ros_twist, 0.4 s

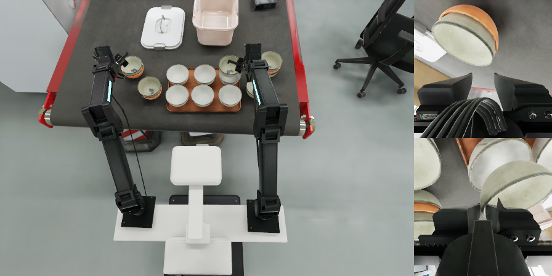R 650 -173 121, 65 14 -74, 12 95 29, 8. L 652 428 113, 71 20 -68, -56 74 -37, 35. Camera -42 -40 937, 36 2 -93, 4 -100 -1

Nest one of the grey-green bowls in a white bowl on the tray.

right_twist: {linear: {x: 0.001, y: -0.002, z: -0.003}, angular: {x: 0.00, y: 0.00, z: 0.00}}
right_gripper: {position: 0.000}
left_twist: {linear: {x: 0.001, y: 0.000, z: 0.000}, angular: {x: 0.00, y: 0.00, z: 0.00}}
left_gripper: {position: 0.035}
